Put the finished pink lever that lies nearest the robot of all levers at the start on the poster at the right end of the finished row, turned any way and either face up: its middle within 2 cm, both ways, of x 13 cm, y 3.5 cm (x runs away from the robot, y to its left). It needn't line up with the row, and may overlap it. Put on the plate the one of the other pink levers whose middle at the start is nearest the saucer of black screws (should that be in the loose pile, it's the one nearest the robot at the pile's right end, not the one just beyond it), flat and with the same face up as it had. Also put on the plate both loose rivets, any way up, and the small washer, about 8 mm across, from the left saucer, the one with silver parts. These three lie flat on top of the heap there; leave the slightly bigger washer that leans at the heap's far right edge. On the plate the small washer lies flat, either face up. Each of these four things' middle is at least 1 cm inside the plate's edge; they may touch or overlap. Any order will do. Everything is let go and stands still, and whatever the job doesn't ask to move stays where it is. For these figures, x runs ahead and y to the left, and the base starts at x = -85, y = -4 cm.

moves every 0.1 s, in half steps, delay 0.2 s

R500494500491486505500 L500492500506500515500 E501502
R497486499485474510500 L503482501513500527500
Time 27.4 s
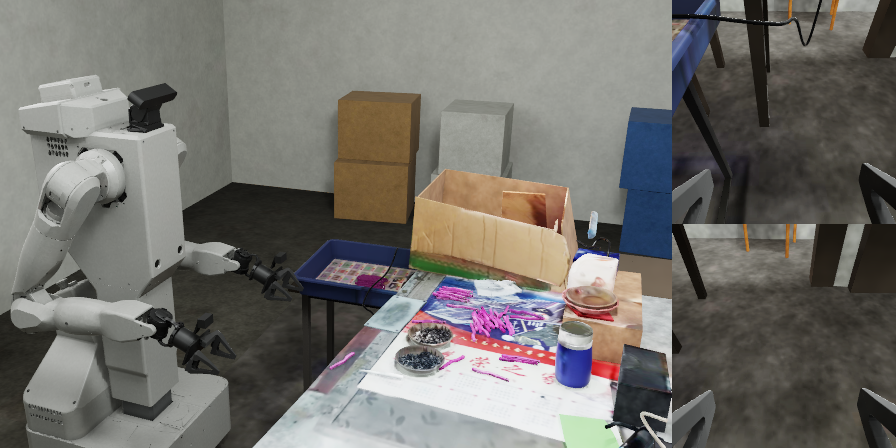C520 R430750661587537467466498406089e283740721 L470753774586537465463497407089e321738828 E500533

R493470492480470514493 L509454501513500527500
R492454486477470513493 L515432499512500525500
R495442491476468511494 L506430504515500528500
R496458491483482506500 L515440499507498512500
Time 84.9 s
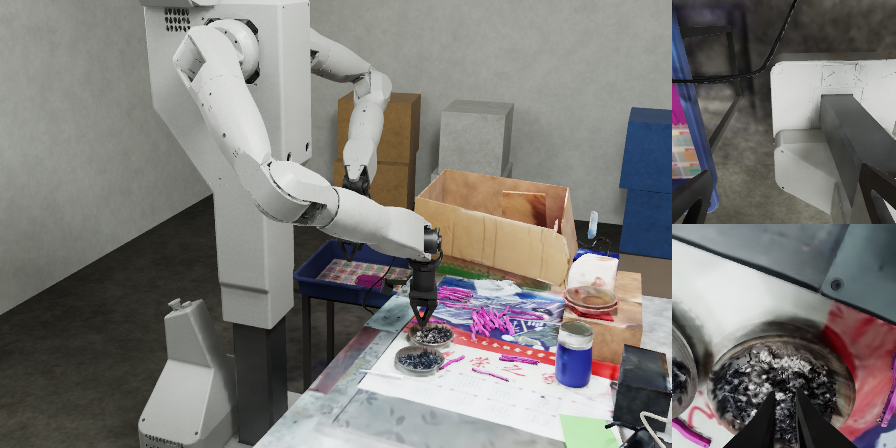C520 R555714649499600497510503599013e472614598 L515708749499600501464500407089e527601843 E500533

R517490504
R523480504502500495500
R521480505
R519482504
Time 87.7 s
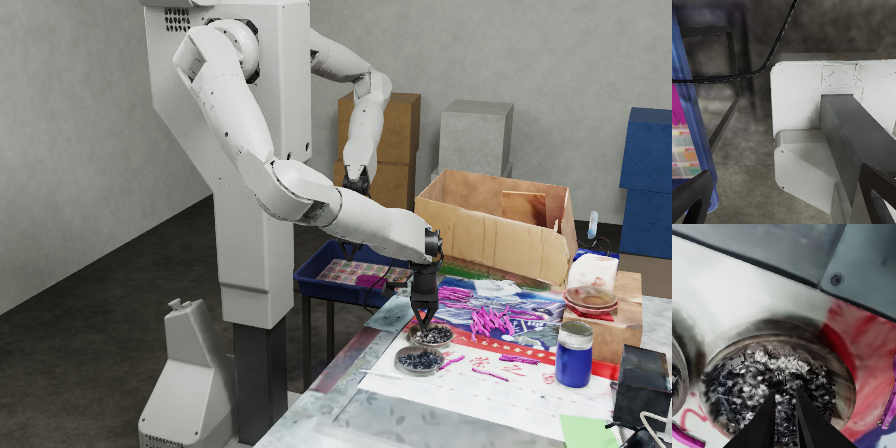C520 R557715649501600498509502600013e473614598 L515708749499600501464500407089e527601843 E500533

R499508503
R497512499
R496514500
R494516502
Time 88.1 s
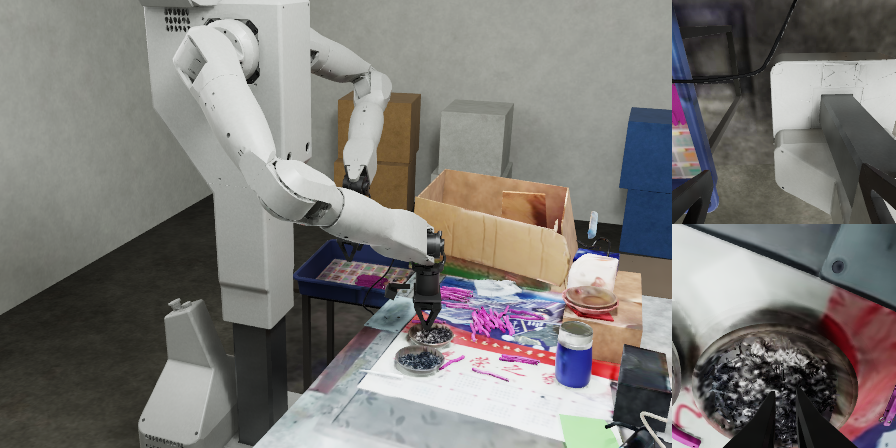C520 R559716649502600498509502600013e474614600 L515708749499600501464500407089e527601843 E500533

R493516503
R493512503
R494510502
R496508501
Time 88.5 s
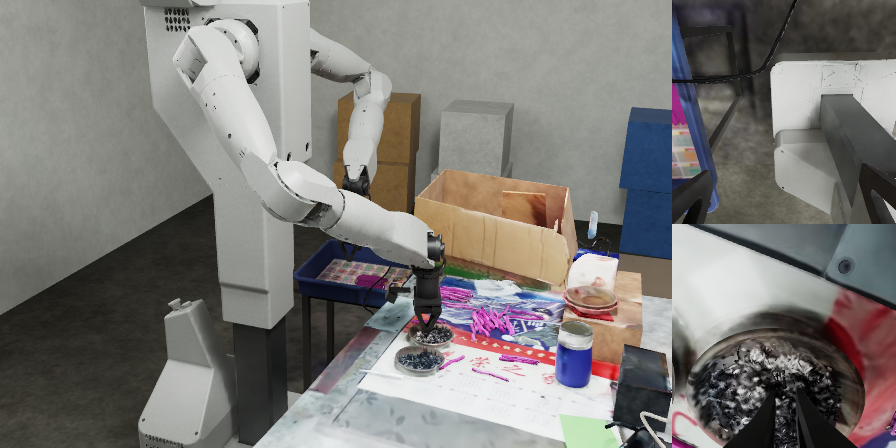C520 R558719649501600498509502600013e475615600 L515708749499600501464500407089e527601843 E500533

R494508502
R494508502
R494508500
R494508500
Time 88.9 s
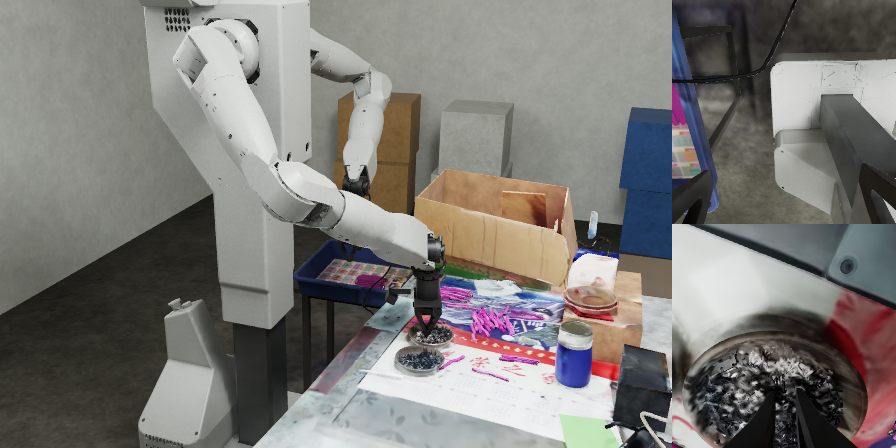C520 R559719649501600498509502600013e475615601 L515708749499600501464500407089e527601843 E500533

R494508502
R494508502
R500500500
hold
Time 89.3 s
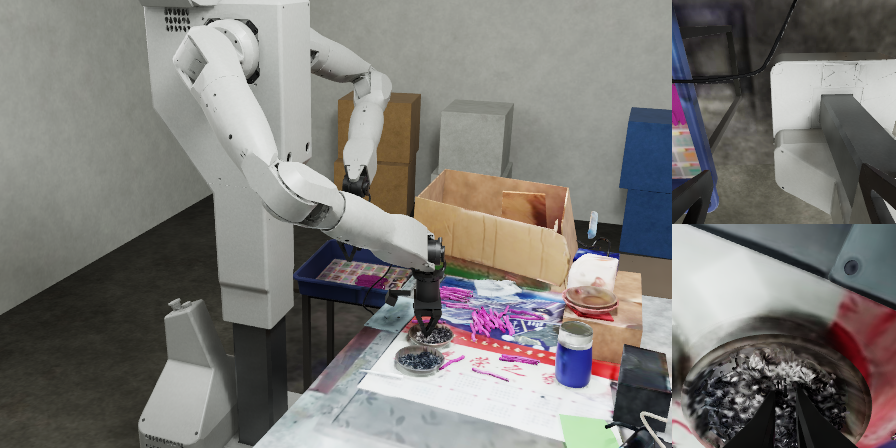C520 R559720649501600498509502600013e475615601 L515708749499600501464500407089e527601843 E500533

hold
hold
R498502501500500500487
R498500501500500500487
R497500503
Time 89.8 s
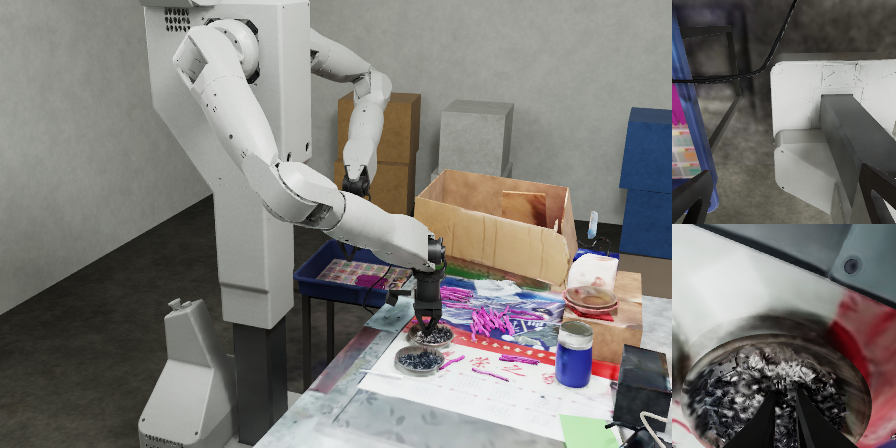C520 R559720649501600497508502600008e475615601 L515708749499600501464500407089e527601843 E500533

R495502504
R495502504
R496500506
R495500504
R495502504
R495502504
R495500504
R496500506
R495500504
R495500504
R495502504
R496502506
R495500504
R496500506
R496500506
R495500504
R495502504
R495500504
R495502504
R495502504
R496500506
R496486506
R495472504
R481456518
R469446527499496498499
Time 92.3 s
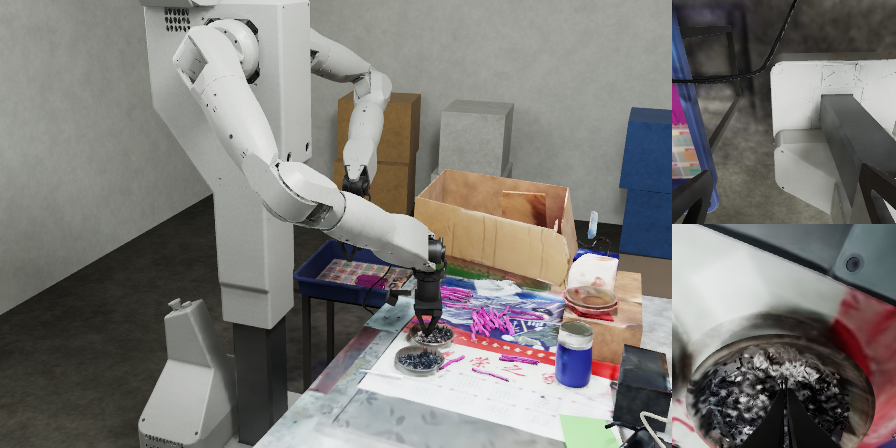C520 R558719651501600498508501600002e474615600 L515708749499600501464500407089e527601843 E500533

R457462533
R447484541500496500499
R445496542
R440512546501496502499
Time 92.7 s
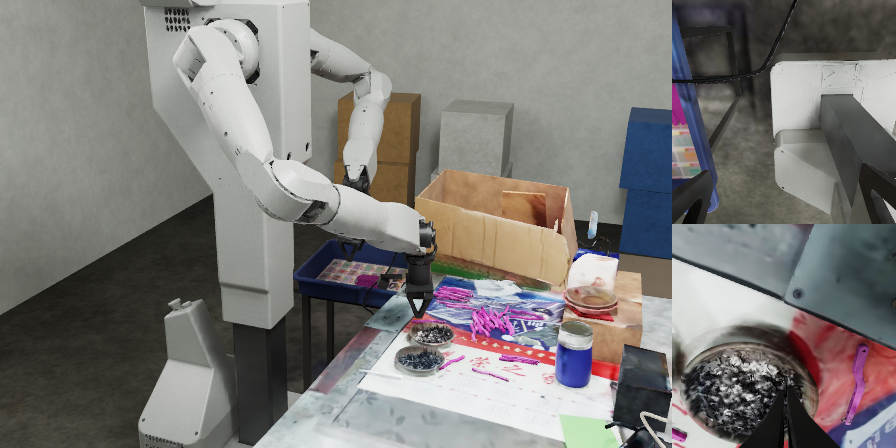C520 R552711657503600498506502600002e472614598 L515708749499600501464500407089e527601843 E500533

R444518543501494502499
R453516535
R472506521e479520508
R483514511e481522512
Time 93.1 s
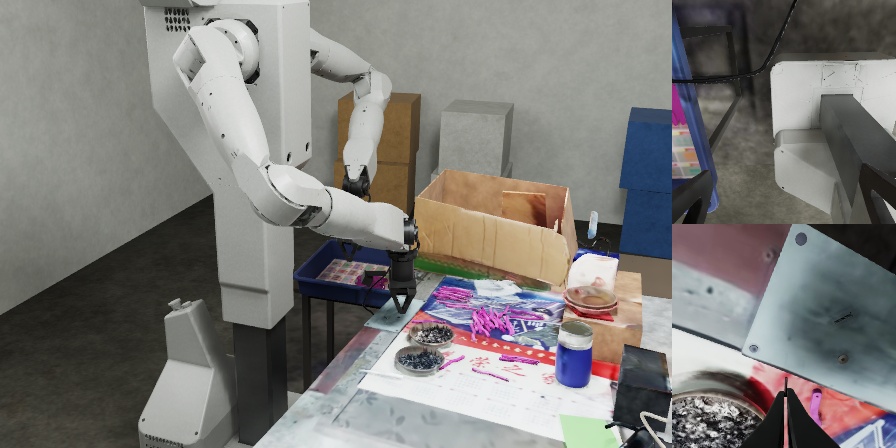C520 R543714665502600499503501600002e469616598 L515708749499600501464500407089e527601843 E500533

R484524508498498501499
R480528510
R485522510501496502499
R492514512
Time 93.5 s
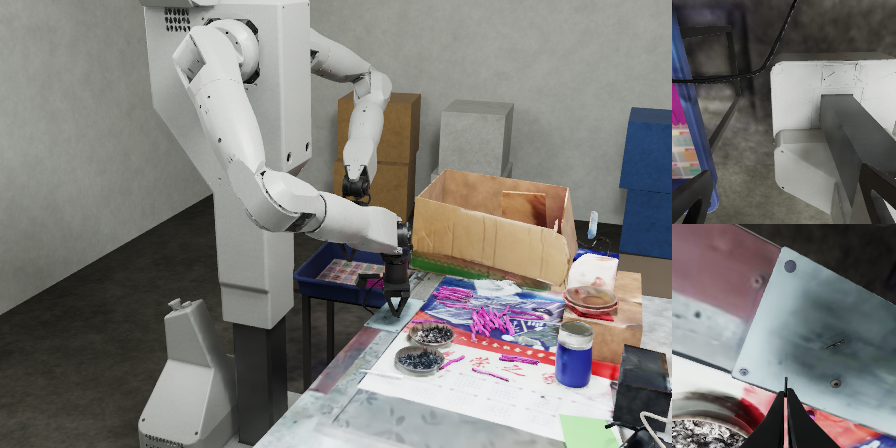C520 R539718666502600497503503600002e466620600 L515708749499600501464500407089e527601843 E500533

R497504503
R496506500
R497510499e490510508
R498514501e491512510
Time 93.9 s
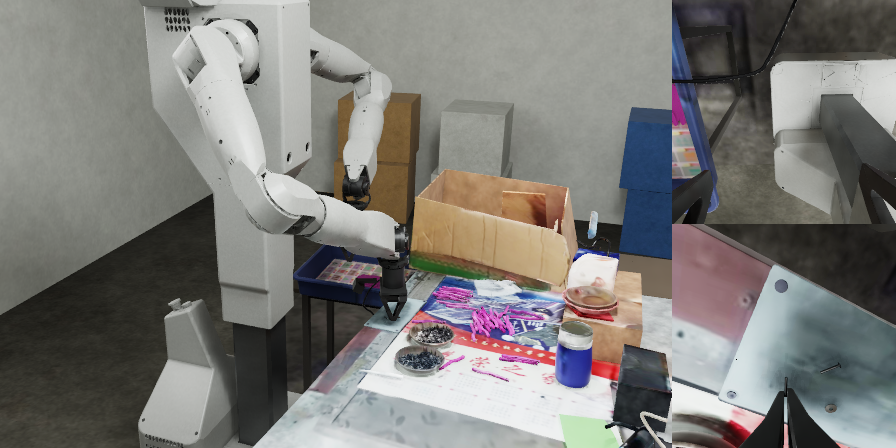C520 R539720668502600498501502600002e466621601 L515708749499600501464500407089e527601843 E500533

R491516504
R491506505501498502517
R494500502501498502517
R494502502499500503512
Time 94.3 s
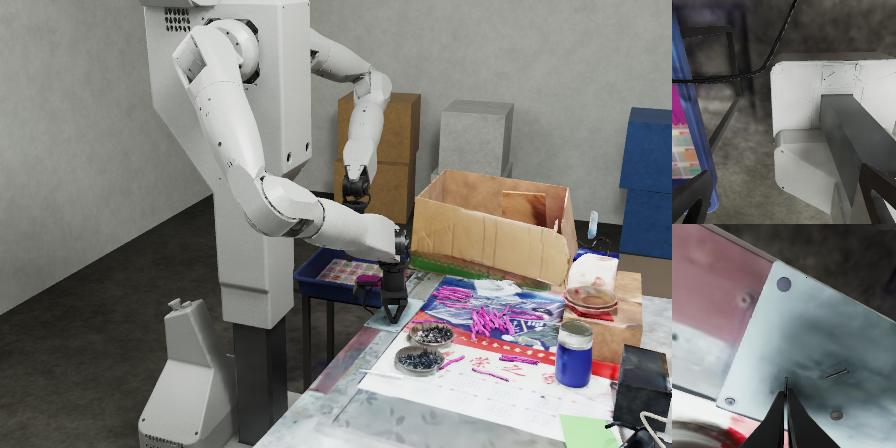C520 R539722667502600498501502600005e465623602 L515708749499600501464500407089e527601843 E500533

R496500501
R496500501
R496500501
R496500500
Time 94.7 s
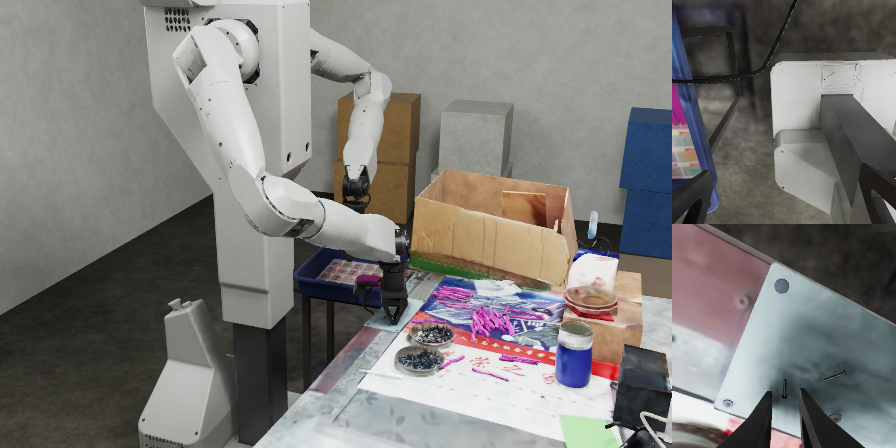C520 R539722668502600497501503600017e465623602 L515708749499600501464500407089e527601843 E500533

R494500500
R494500500
R496500500
R494500500
R494500500
R496500501
R496500500
R494500500
R494500502
R494500500
R496500500
R494500500
R496500500
R494500500
R494500500
R494500502
R494500502
R496500500
R496498500
R494500500
R497474497500494500500
R500450494500488500500
R521448477500484500500
R543458445497482499500
R552466429497482499500
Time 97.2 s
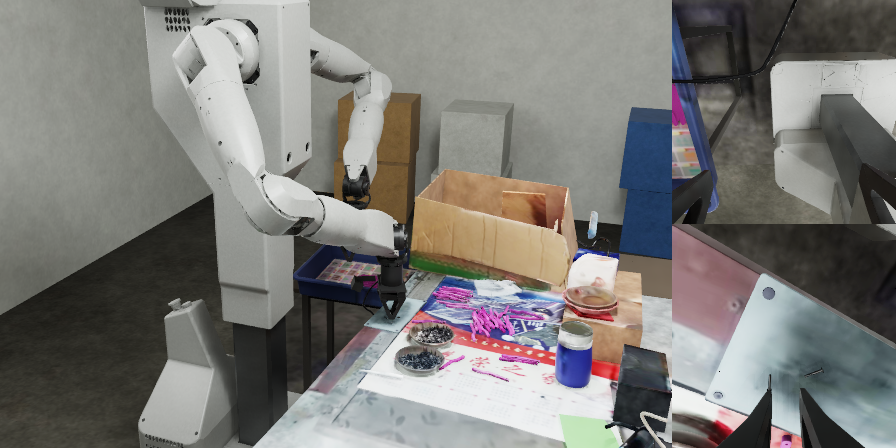C520 R539717669500600500493500600017e466620600 L515708749499600501464500407089e527601843 E500533

R531478452497490499500
R530484454497488499508e521462483
R532486454498480501508e530456482
R546478435496476501505
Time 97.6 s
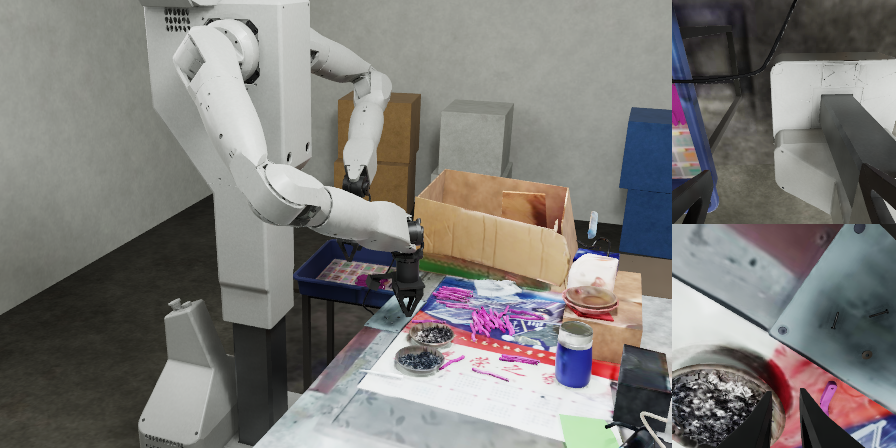C520 R547712660502600499484501599019e469614597 L515708749499600501464500407089e527601843 E500533

R552470450497486497500
R548476452497486497500
R541486450497478499500
R548486435496474500500
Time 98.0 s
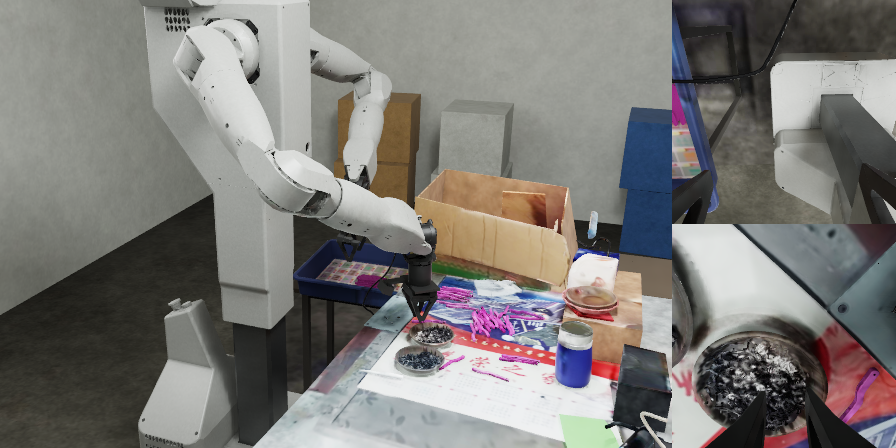C520 R555710650502600500470501595024e476605594 L515708749499600501464500407089e527601843 E500533

R552474450497484497500
R560470454496486495500
R551484453497478499500
R547494444498476501500
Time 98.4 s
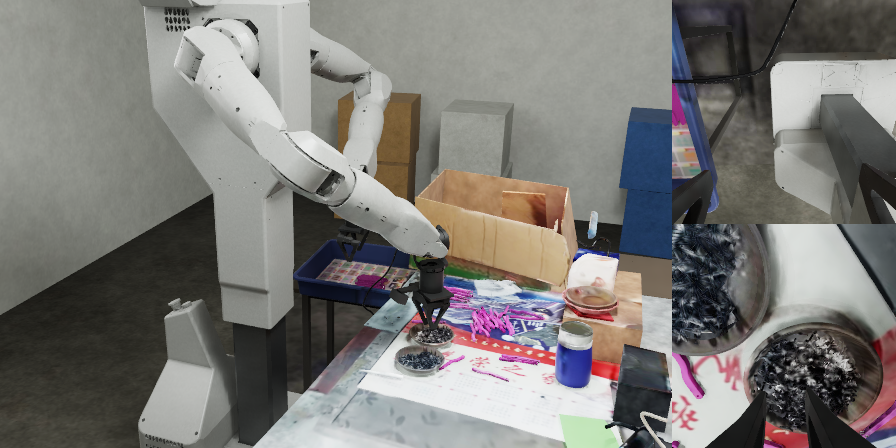C520 R562708640502600499456502590024e482597593 L515708749499600501464500407089e527601843 E500533

R536492461497486499500e502504506
R533494462497486497500
R528500466500482500500
R526504460498482501500
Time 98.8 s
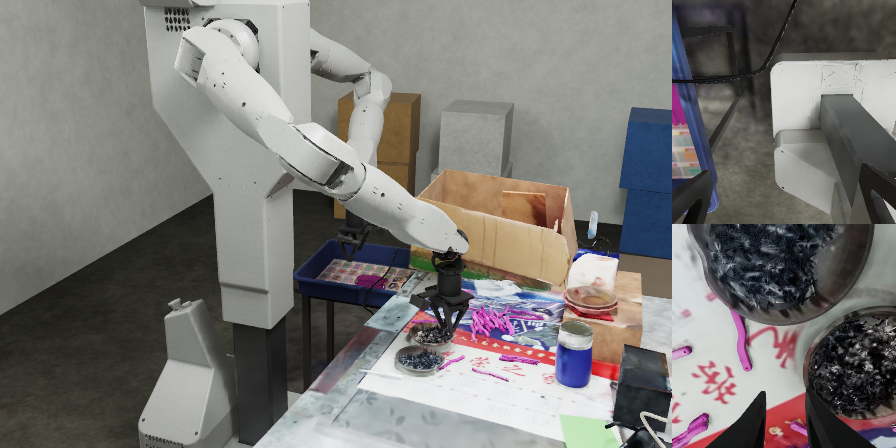C520 R570707631502600498445503583024e485594594 L515708749499600501464500407089e527601843 E500533

R526494473497490499500
R518502487499492498500
R513512495502490499500e507510512
R511516494500490500500
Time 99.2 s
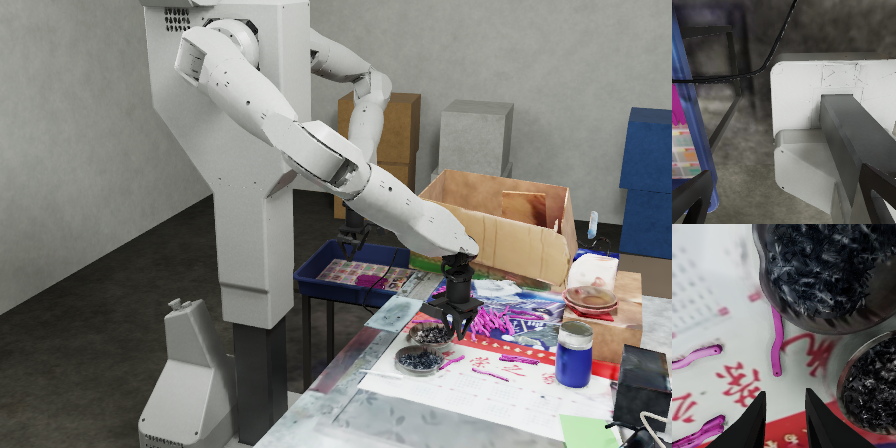C520 R573709625501600497437503577024e488594596 L515708749499600501464500407089e527601843 E500533

R500514496
R499512503
R499512503
R499510503
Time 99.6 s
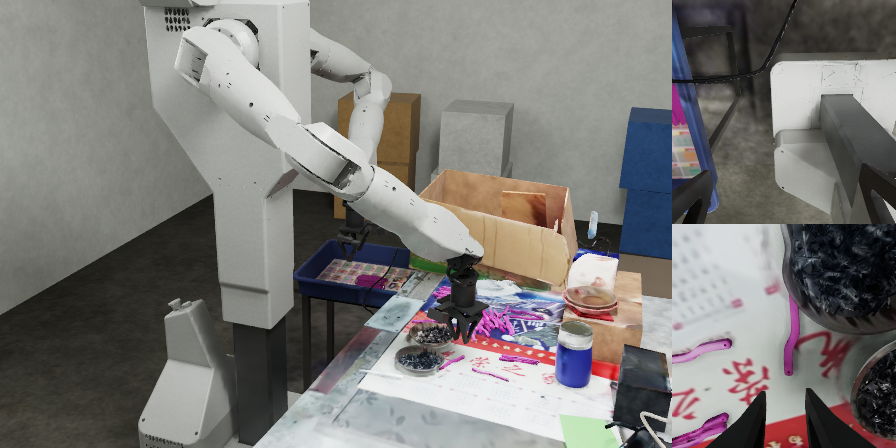C520 R576711623502600498433503574024e489595598 L515708749499600501464500407089e527601843 E500533

R497510503
R496512501
R498512501
R497512503
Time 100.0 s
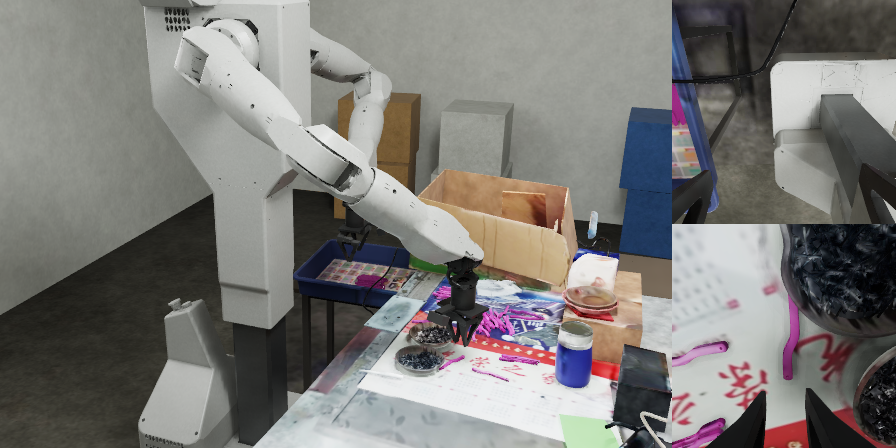C520 R576713623502600498433503574024e490597599 L515708749499600501464500407089e527601843 E500533

R497506503
R497502503
hold
hold
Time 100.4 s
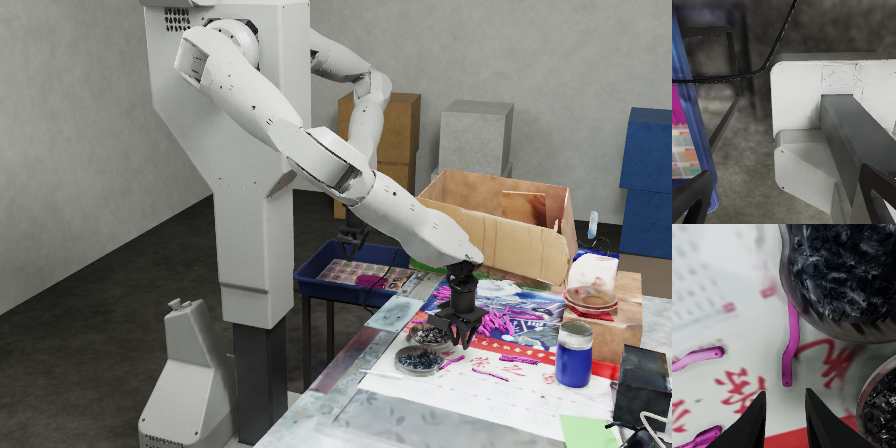C520 R576715624502600498433503574024e490598599 L515708749499600501464500407089e527601843 E500533

R494504500500496500510
R492508501500492500510
R492506501500494500506
R494506500
R497508497
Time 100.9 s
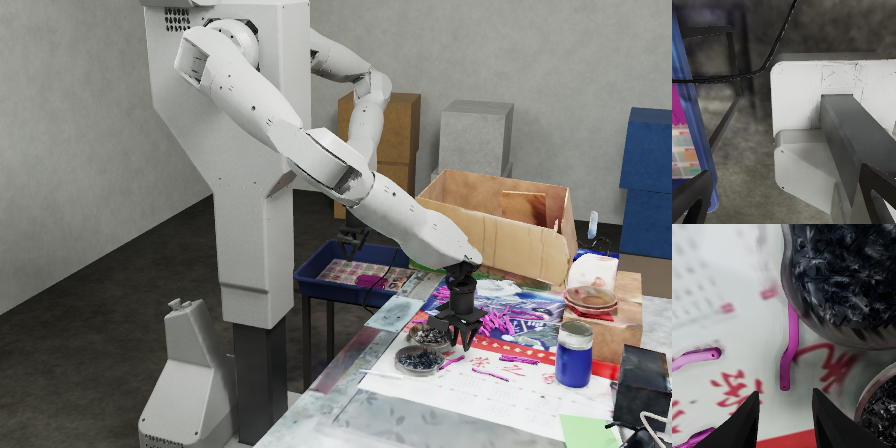C520 R575716624502600498430503571033e489598600 L515708749499600501464500407089e527601843 E500533

R499510498
R499512498
R499512503
R499510503
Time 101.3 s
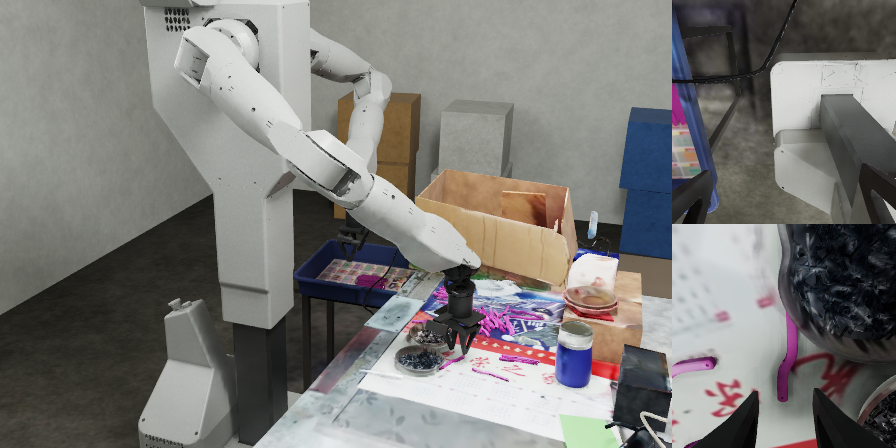C520 R575718623502600498430503571033e489599600 L515708749499600501464500407089e527601843 E500533

R500510500
R500510500
R500510500
R499510503
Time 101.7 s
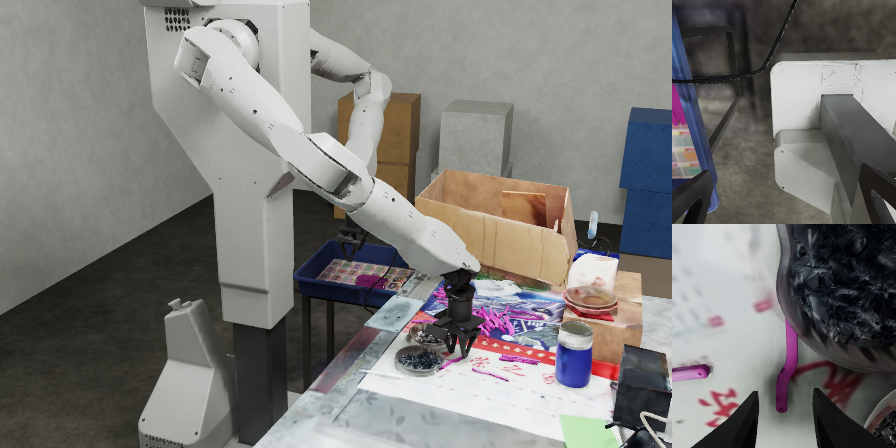C520 R575721623502600498430503571033e490601602 L515708749499600501464500407089e527601843 E500533

R499508503
R499504503
R500502500
R500502500
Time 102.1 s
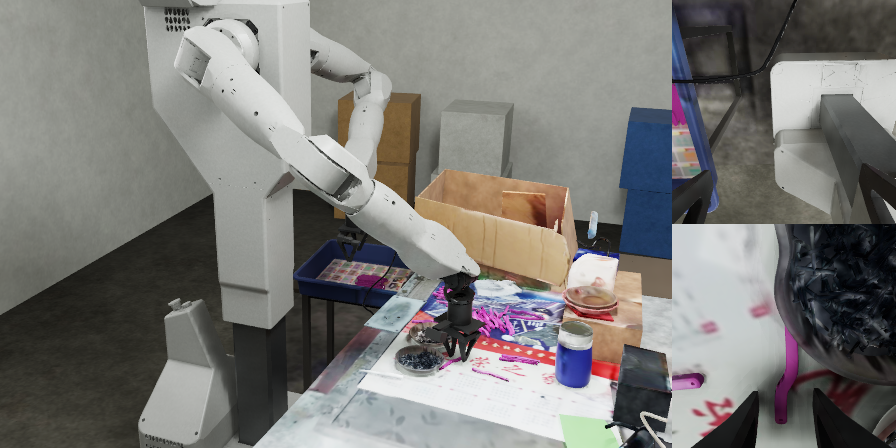C520 R575723624502600498430503571033e490602603 L515708749499600501464500407089e527601843 E500533

R500504500
hold
R498504501
R500500500
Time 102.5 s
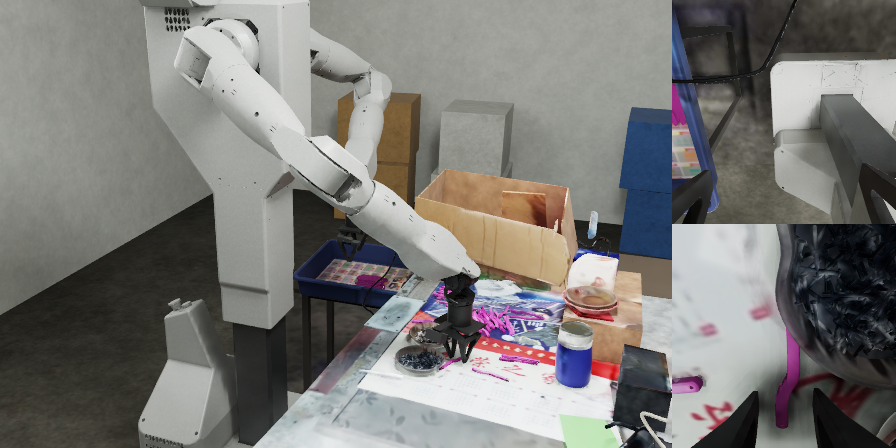C520 R575723623502600498430503571034e490603603 L515708749499600501464500407089e527601843 E500533

hold
hold
hold
R500500500500500500466
R500500500500500500466
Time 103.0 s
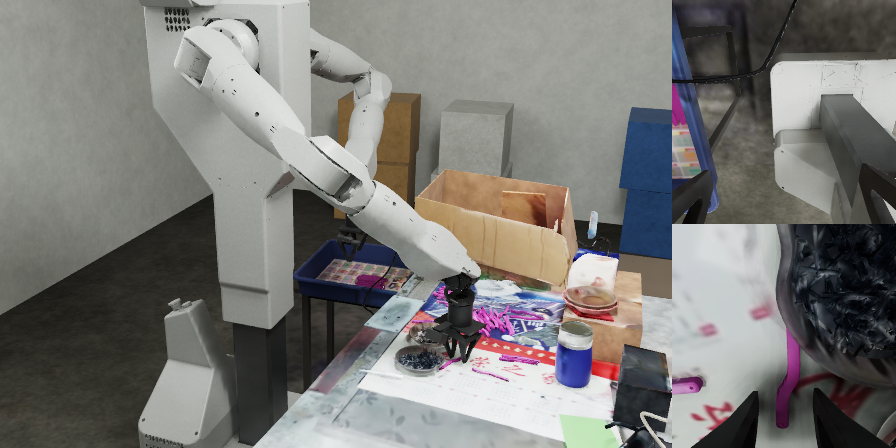C520 R575723623502600498430503571034e490603603 L515708749499600501464500407089e527601843 E500533

R497500503500500500481
R493498505501500502494
R494498502501500502494
R494498502501500502494
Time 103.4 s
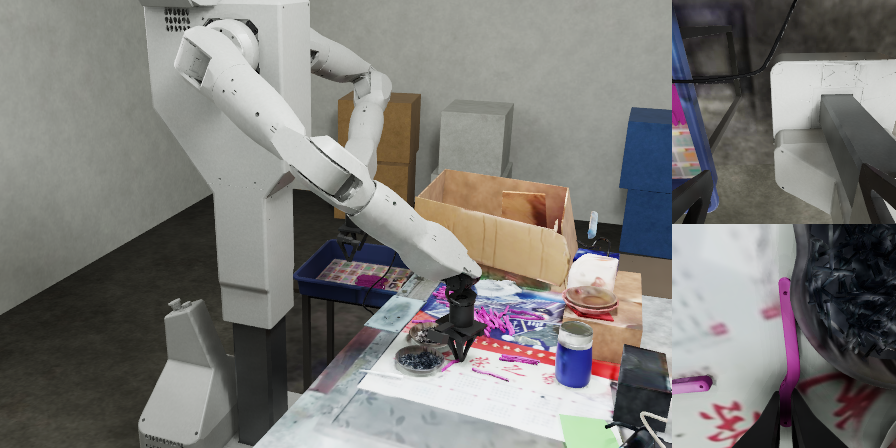C520 R576723623503600497430504571007e490603604 L515708749499600501464500407089e527601843 E500533

R494500502
R495500504
R495500504
R493498505
R493500505
R494500502
R494498502
R495500504
R494500502
R494500502
R493498505
R493498505
R494500502
R494500502
R494500502
R495498504
R493500505
R494498502
R494498502
R494498502
R494500502
R494498502
R494498502
R505492496
R516486492
R516472492
R512458493
R504440516
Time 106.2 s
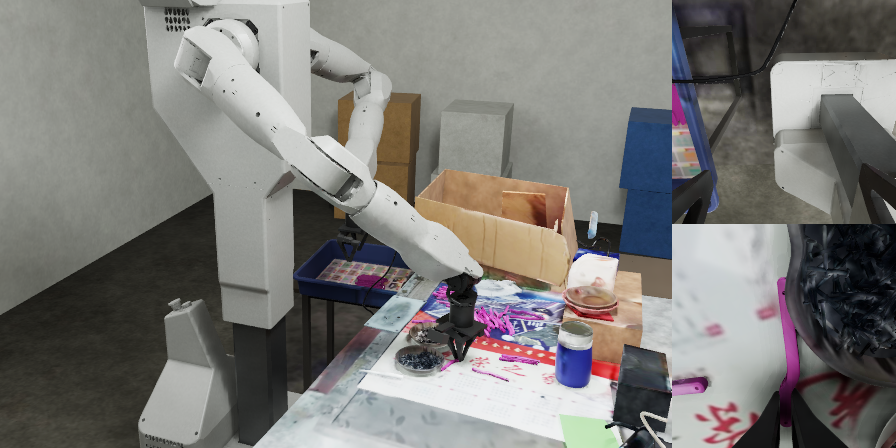C520 R576723623501600498430502571007e491602603 L515708749499600501464500407089e527601843 E500533

R495428532499504496494
R488448547499508498494
R483476558500508500494
R478494560500508500494
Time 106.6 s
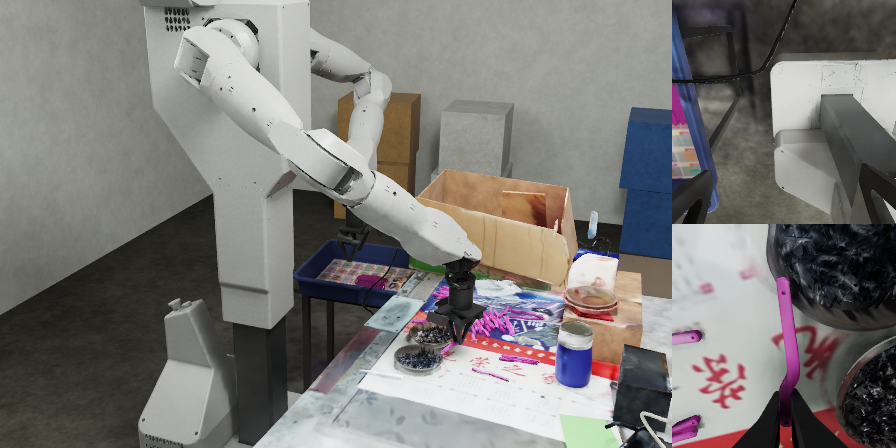C520 R575712630502600498431503572007e489600600 L515708749499600501464500407089e527601843 E500533

R468500574503508501494
R467502572501510502494e509494507
R476496567498510501494
R489486568499510498494
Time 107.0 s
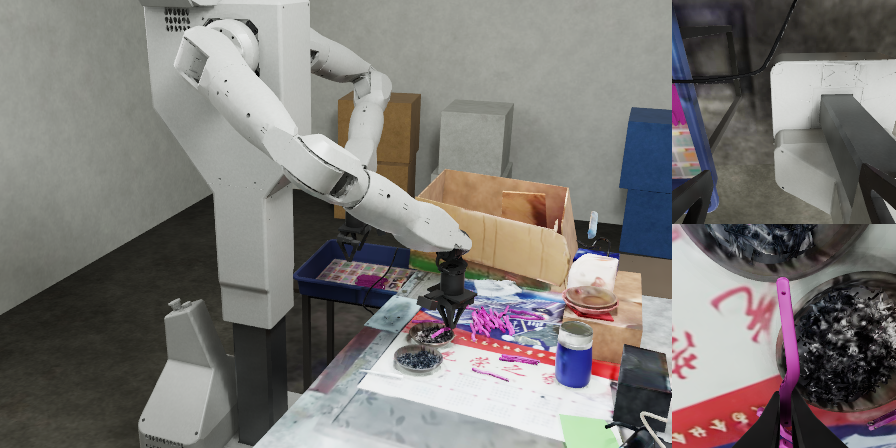C520 R569713644501600499437502578007e488601600 L515708749499600501464500407089e527601843 E500533

R503476576500512496494
R494484575499512498494
R482494571500512500494
R478500572501512502494
